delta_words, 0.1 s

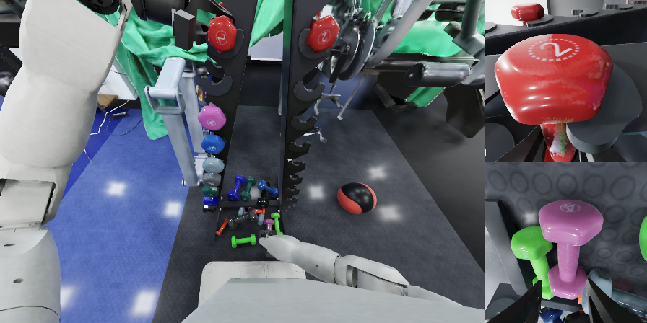R 173 1049 170, 23 94 26, -97 22 5, 43. L -34 99 419, 92 30 26, -32 95 2, 29. Base. Camera 1161, 0 82 57, 100 0 0

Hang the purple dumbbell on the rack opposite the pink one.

R right 0 open 1 L down 4 tipleft 1 close 29 B500500500
